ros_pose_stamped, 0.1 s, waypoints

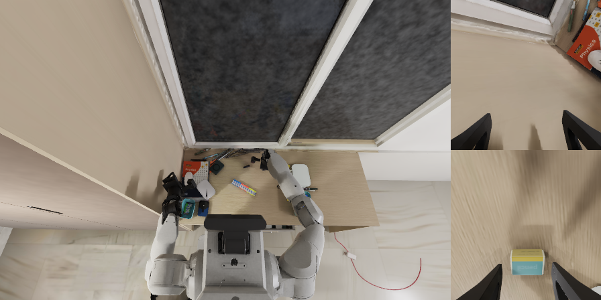R 623 -255 24, -1 1 -100, 98 -20 -1, 45. L 399 279 428, 83 14 -55, -48 -34 -81, 65. Camera 78 29 1425, 44 0 -90, 0 -100 0
right_pose: {position: {x: 0.6226, y: -0.2545, z: 0.0236}, orientation: {x: -0.775, y: -0.632, z: 0.000, w: 0.005}}
right_gripper: {position: 0.0448}
left_pose: {position: {x: 0.3991, y: 0.2785, z: 0.4284}, orientation: {x: -0.740, y: 0.474, z: -0.352, w: 0.321}}
left_gripper: {position: 0.0653}

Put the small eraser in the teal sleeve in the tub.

right_pose: {position: {x: 0.6258, y: -0.2535, z: 0.0142}, orientation: {x: -0.775, y: -0.632, z: -0.002, w: 0.003}}
right_gripper: {position: 0.0386}
left_pose: {position: {x: 0.3991, y: 0.2785, z: 0.4283}, orientation: {x: -0.738, y: 0.477, z: -0.351, w: 0.324}}
left_gripper: {position: 0.0647}
